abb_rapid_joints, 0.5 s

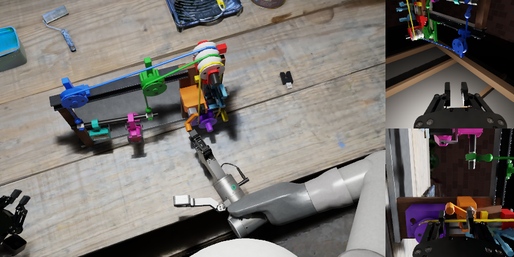R joints 59 43 -113 -117 12 64 -62, 452 -81 163, 97 24 5, -6 1 100, 35. L joints -29 98 66 -96 76 42 61, 391 341 291, 60 -78 18, 79 61 0, 18. Camera 119 34 1067, 37 -12 -92, -31 -95 0
T_ROB_R: MoveAbsJ [59.1,42.9,-112.7,-116.9,11.8,63.7,-61.8], vmax, fine, tool0;
T_ROB_R: g_MoveTo 35.0;
T_ROB_L: MoveAbsJ [-29.0,98.2,65.6,-96.1,75.8,41.7,60.9], vmax, fine, tool0;
T_ROB_L: g_MoveTo 17.5;

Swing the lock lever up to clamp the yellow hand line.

T_ROB_R: MoveAbsJ [60.3,40.5,-112.5,-112.1,12.1,61.0,-59.9], vmax, fine, tool0;
T_ROB_R: g_MoveTo 35.6;
T_ROB_L: g_MoveTo 17.6;
